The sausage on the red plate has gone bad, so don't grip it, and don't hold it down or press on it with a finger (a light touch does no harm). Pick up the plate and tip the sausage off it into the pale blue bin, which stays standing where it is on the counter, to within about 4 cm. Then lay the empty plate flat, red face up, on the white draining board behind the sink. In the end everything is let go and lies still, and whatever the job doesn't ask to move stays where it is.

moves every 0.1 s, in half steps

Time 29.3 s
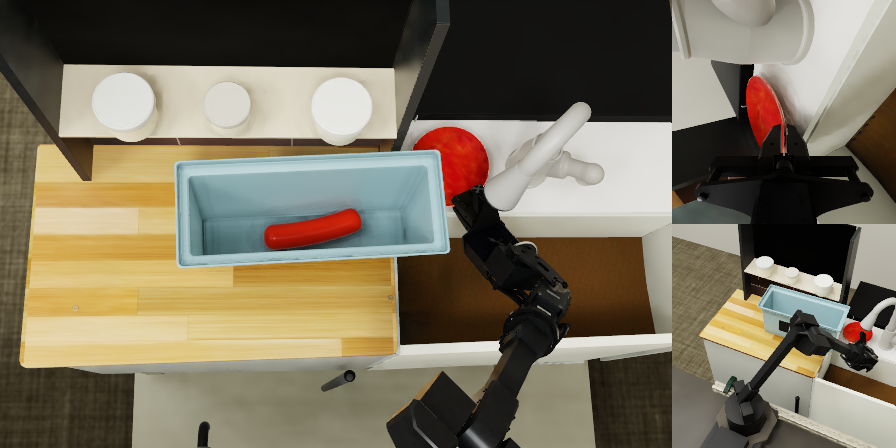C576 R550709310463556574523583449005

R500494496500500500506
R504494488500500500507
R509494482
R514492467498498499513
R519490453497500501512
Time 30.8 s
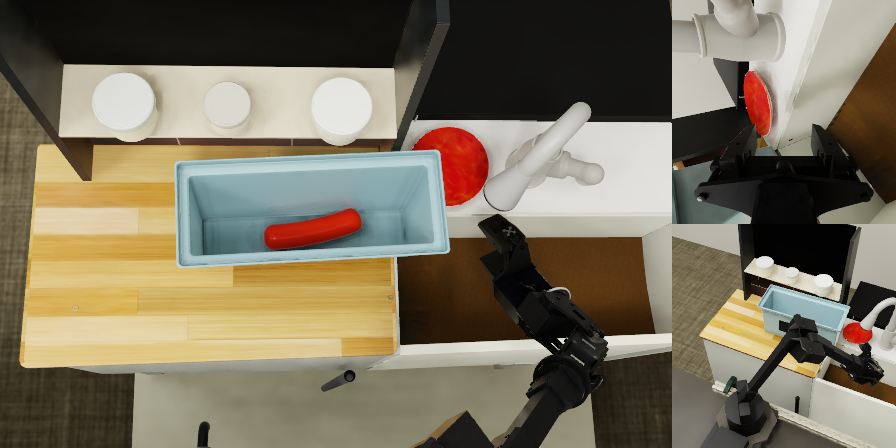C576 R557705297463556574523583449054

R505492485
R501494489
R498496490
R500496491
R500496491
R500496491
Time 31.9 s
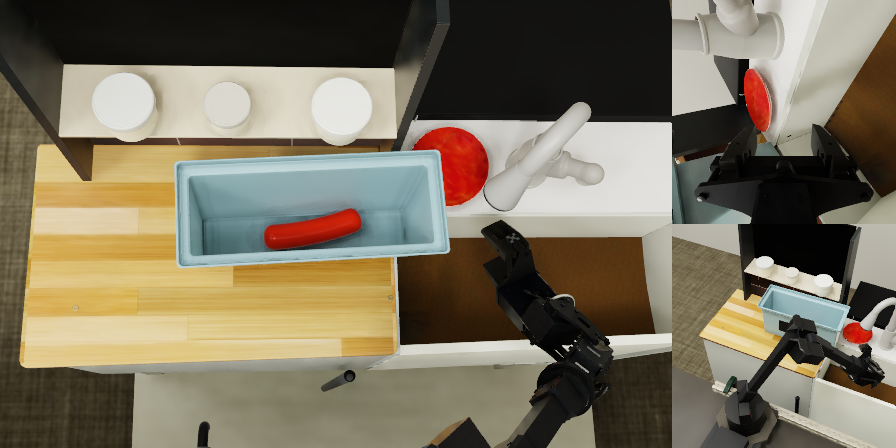C576 R557704296463556574523583449054

hold
hold
hold
hold
hold
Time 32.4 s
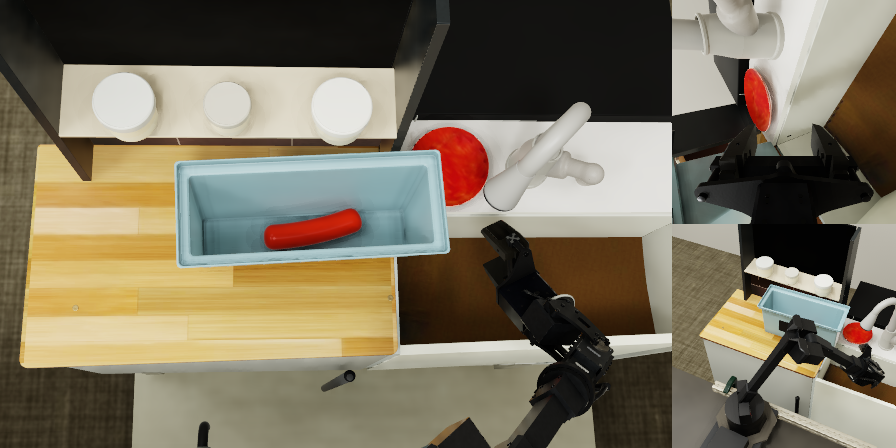C576 R557704296463556574524583449054

hold
hold
hold
hold
hold
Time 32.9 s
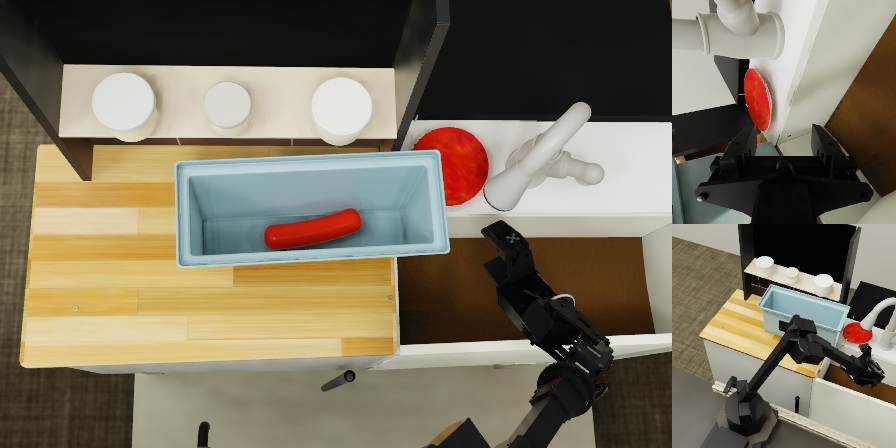C576 R557704296463556574524583449054

done
